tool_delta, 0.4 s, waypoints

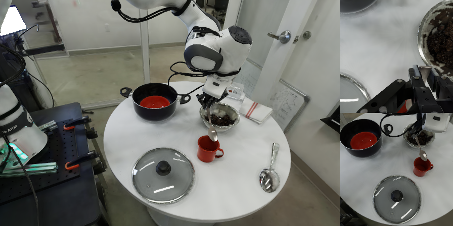R 170 457 601, -6 94 32, 96 -4 28, 15. Camera 649, 2 64 77, 100 -3 0

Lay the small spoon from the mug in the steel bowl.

R562519520513479424485
